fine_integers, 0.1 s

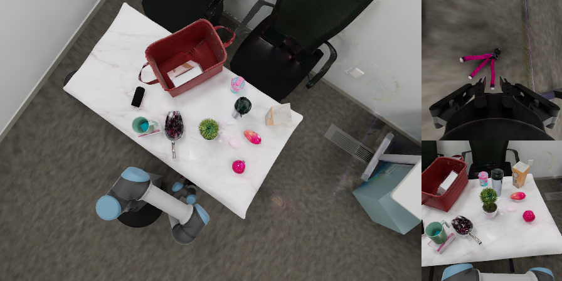R 299 92 -600, -16 42 -89, 41 85 33, 36. Camera 401 364 1154, 0 4 -100, 98 21 1
29907,9172,-60048,-5507,-27839,-5785,3592

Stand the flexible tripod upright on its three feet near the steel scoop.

29747,9571,-60803,-5500,-27813,-5796,3594
